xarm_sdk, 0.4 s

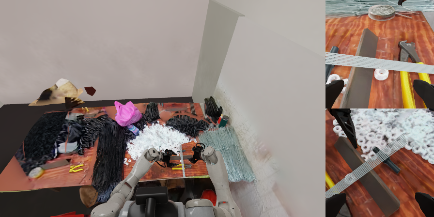R 436 -291 111, 43 39 -81, 78 -62 12, 82. L 436 -166 42, 4 -83 -56, -100 -5 0, 82. Camera -70 -45 1189, 70 -2 -72, -4 -100 -1
right.set_servo_cartesian([436.3, -291.3, 110.9, 171.8, -34.7, 56.1])
right.set_gripper_position(850)
left.set_servo_cartesian([436.1, -166.1, 41.7, 179.9, -56.2, -87.0])
left.set_gripper_position(850)

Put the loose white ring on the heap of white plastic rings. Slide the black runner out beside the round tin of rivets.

right.set_servo_cartesian([473.6, -289.8, 87.7, 173.3, -24.8, 70.0])
left.set_servo_cartesian([436.3, -165.9, 41.5, 180.0, -56.1, -87.1])
